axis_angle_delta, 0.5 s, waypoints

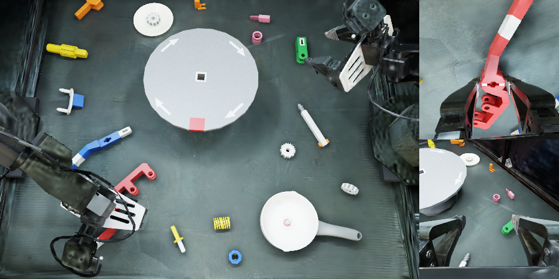R 141 -229 164, 54 61 -58, 78 -63 7, 65. L -161 169 17, 0 0 -100, 28 96 0, 36. Camera -263 -23 776, 33 1 -95, 2 -100 0

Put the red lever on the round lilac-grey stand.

right position: 0.0 0.0 0.0; rotation: -0.18 0.60 -0.78 0.1
left position: 2.0 -1.2 8.6; rotation: -0.68 0.36 0.64 8.9; gripper: 0.0
